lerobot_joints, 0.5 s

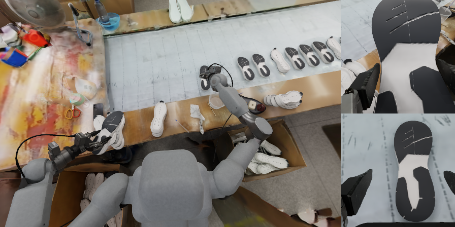R joints 6 43 -40 72 104 -37 36, 752 -322 83, 65 -2 -76, -11 -99 -7, 90. L joints 6 54 41 -127 -93 11 58, 266 328 311, 57 -62 -54, -59 -77 24, 71. Camera 44 -2 1119, 37 -2 -93, -6 -100 0
{"right_j1.pos": 5.6, "right_j2.pos": 43.0, "right_j3.pos": -40.1, "right_j4.pos": 71.7, "right_j5.pos": 104.3, "right_j6.pos": -36.8, "right_j7.pos": 36.1, "right_grip.pos": 90, "left_j1.pos": 5.8, "left_j2.pos": 54.1, "left_j3.pos": 41.0, "left_j4.pos": -126.5, "left_j5.pos": -92.8, "left_j6.pos": 10.8, "left_j7.pos": 57.8, "left_grip.pos": 70}

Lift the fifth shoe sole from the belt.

{"right_j1.pos": 10.5, "right_j2.pos": 44.1, "right_j3.pos": -48.9, "right_j4.pos": 68.3, "right_j5.pos": 105.2, "right_j6.pos": -34.6, "right_j7.pos": 35.1, "right_grip.pos": 90, "left_j1.pos": -2.1, "left_j2.pos": 69.7, "left_j3.pos": 58.0, "left_j4.pos": -121.6, "left_j5.pos": -74.3, "left_j6.pos": -6.3, "left_j7.pos": 67.8, "left_grip.pos": 52}
